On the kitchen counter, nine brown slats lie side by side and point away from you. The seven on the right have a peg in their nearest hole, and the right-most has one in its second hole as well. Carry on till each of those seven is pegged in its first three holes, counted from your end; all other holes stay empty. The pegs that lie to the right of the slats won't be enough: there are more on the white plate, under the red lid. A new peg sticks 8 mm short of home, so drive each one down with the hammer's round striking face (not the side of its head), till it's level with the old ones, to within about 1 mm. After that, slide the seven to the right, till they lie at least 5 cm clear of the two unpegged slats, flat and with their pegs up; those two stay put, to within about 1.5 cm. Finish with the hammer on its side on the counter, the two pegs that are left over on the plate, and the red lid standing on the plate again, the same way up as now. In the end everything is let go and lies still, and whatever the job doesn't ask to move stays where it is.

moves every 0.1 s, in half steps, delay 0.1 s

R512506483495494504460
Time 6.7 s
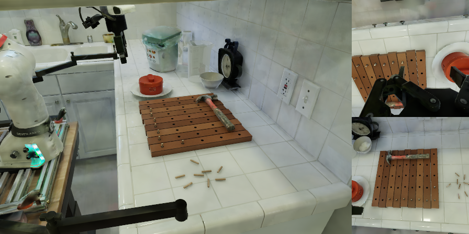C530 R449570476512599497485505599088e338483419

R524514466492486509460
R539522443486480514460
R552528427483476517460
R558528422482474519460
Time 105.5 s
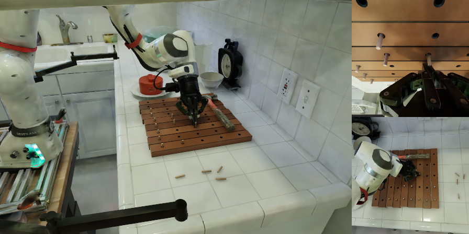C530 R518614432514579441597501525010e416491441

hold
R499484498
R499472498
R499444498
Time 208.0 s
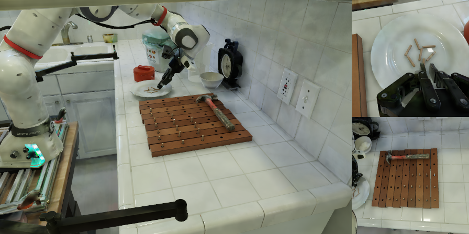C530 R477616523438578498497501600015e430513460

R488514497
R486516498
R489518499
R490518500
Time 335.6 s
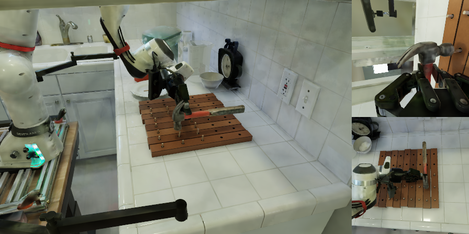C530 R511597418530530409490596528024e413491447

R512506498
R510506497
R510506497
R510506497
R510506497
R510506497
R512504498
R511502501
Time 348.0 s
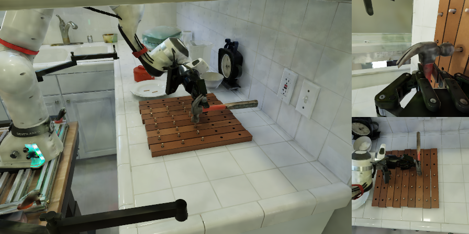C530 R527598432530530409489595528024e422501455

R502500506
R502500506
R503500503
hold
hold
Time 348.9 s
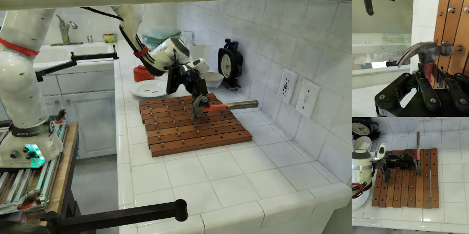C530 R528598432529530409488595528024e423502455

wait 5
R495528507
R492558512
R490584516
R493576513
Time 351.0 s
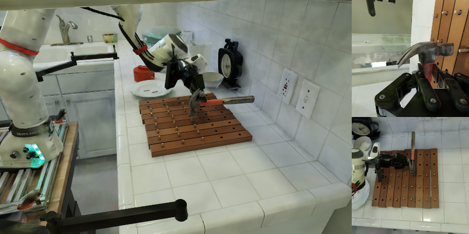C530 R525596440528530409488595528024e422502457

R493506511
R499510508
R505512506
R504510505
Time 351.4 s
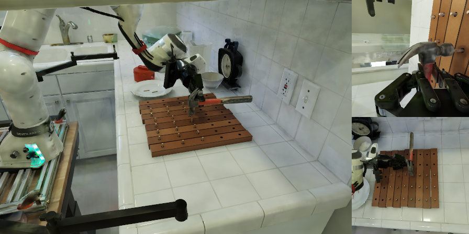C530 R524597442528530409487595528024e422502457

R505508506
R504504505
R504502505
R504502505
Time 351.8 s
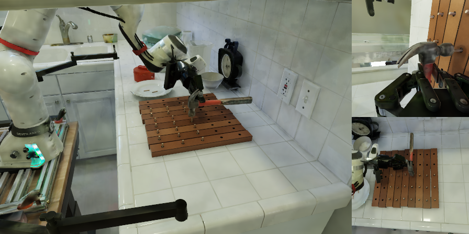C530 R524598442528530409487595527024e422503458

R504502505
R503502503
hold
hold
hold
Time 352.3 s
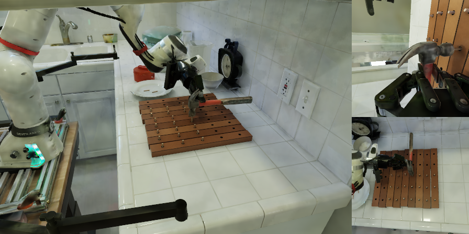C530 R525598443528530409487595527024e423503458

hold
hold
hold
hold
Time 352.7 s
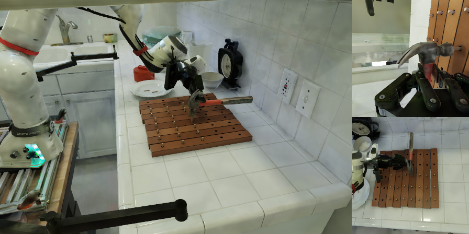C530 R525598442528529409488596527024e423503458

hold
R495528507
R492558512
R488584517
R491576515
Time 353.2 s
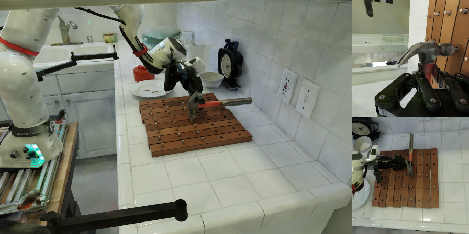C530 R524600443528529409489596527024e423504459

R493568513
R493574511506498501490
R501528502508496501490
R508482491511496501490
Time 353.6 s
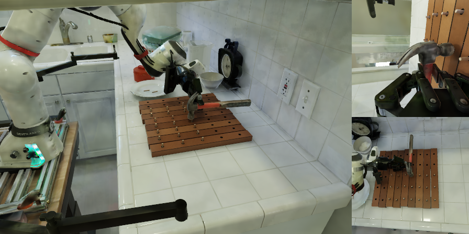C530 R524602444528525407489597523024e424507461

R504464505511496501490
R498446520510496502490
R492458532510496502490
R486476537507496505490
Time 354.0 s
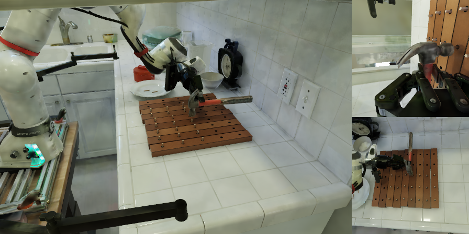C530 R525598445528527408491596525024e423505461

R483492537503496507490
R484500528501496507490
R488500523501498507490
R491500518499498506490
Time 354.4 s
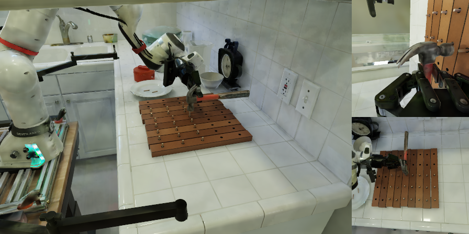C530 R523597450529529409491596527024e421504461

R497504512
R503508510
R506512508
R507510505
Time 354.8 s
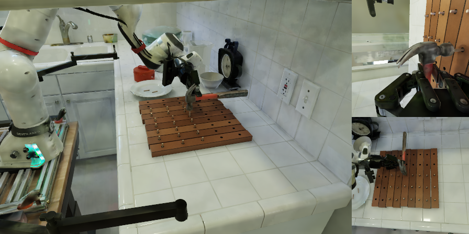C530 R522597452530529409491596527024e421504462

R505508503
R503504503
hold
hold
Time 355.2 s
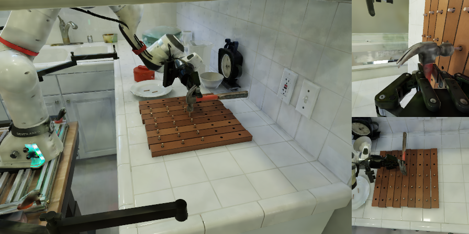C530 R523598452530529409490596527024e422505463

hold
hold
hold
hold
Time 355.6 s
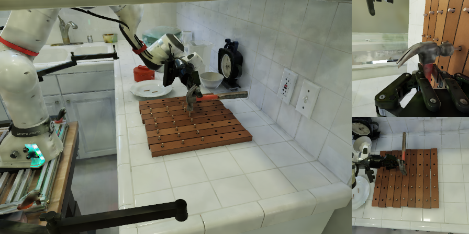C530 R523598453529529409489596527024e422505462

hold
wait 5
R497528505
R493558511
R488584514
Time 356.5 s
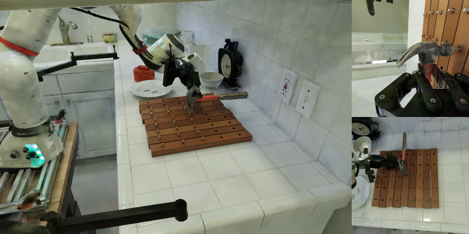C530 R523599453529529409488596527024e423506462

R493576513
R493568513
R492572512506500495490
R500526503507500497490
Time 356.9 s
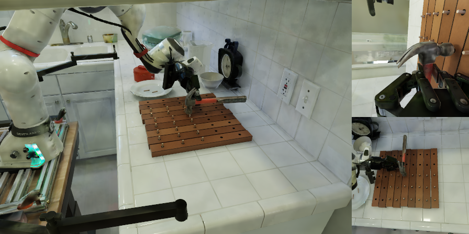C530 R522602453528527408487596524024e424509464

R508480494509498495490
R498462507509498495490
R489446519509498495490
R481456531507498497490
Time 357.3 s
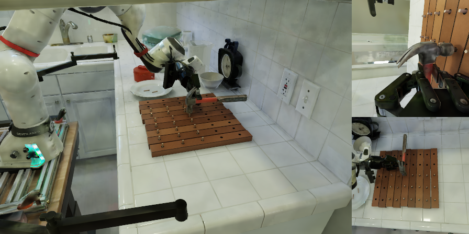C530 R523600454528527408488596525024e424508464

R474472534
R468488531
R470498524
R475500517
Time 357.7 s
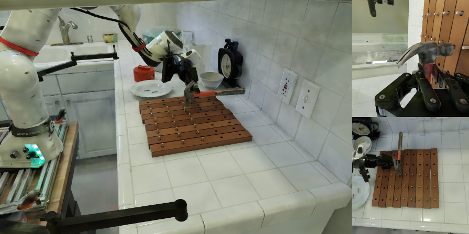C530 R521596459529529409489596527024e421506464

R479500512
R488504507
R494508505
R498512504
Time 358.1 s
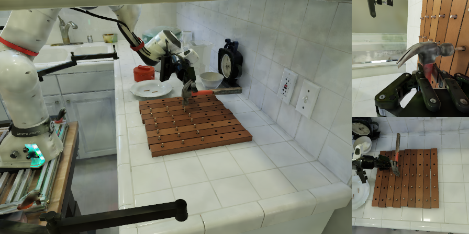C530 R519597461529530409488595527024e421506465

R498510504
R500508503
R501504504
R501502504
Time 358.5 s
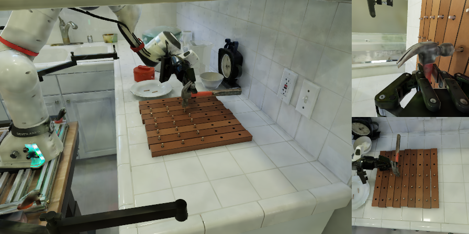C530 R518598461529530409487595527024e421506465

R501502504
R501502504
R501502504
hold
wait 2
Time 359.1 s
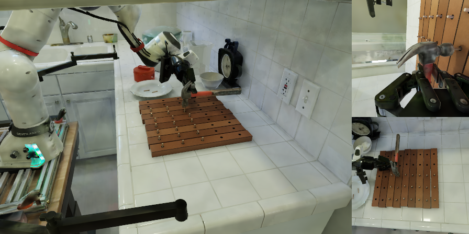C530 R518598462529529409488596527024e421507465

hold
hold
hold
hold
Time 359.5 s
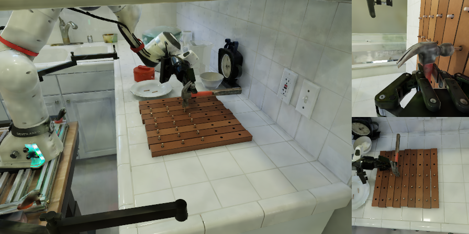C530 R519598462529529409489596527024e421507466

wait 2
R494530505
R490558510
R487586516
R491576515
R492568512
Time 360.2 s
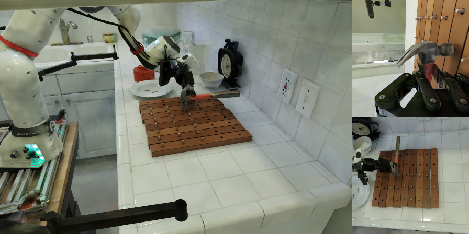C530 R517602462529528408489596526024e422509467

R492574512507498502490
R501528502507498502490
R509482492508498504490
R505464506508498504490
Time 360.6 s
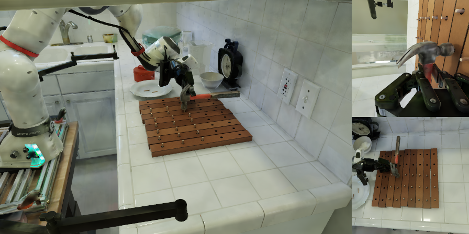C530 R517602463529526408490597524024e422510468

R501448520508498504490
R492456532507498505490
R486472537505498506490
R481486533502498506490
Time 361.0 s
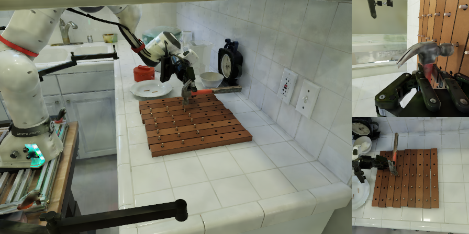C530 R519598465529528408491596526024e421509468

R483496527499498506490
R485498520498500507490
R490498516
R497502512
